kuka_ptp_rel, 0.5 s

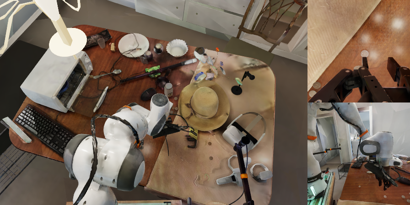R joints -3 15 -19 -138 11 152 -44, 458 -189 87, -1 0 -100, -23 97 0, 38. Camera 39 -172 1251, 45 1 -89, -1 -100 -1

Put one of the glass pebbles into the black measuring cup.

PTP_REL {A1 -0.31, A2 1.03, A3 0.36, A4 0.50, A5 -0.12, A6 0.55, A7 0.16}
GRIP(35.9)
